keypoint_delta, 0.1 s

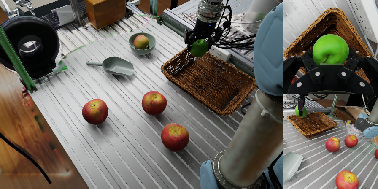R 249 592 694, 0 100 0, 100 0 9, 77. Camera 712, 1 80 60, 100 -1 0

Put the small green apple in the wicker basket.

R501506501541500504460501497
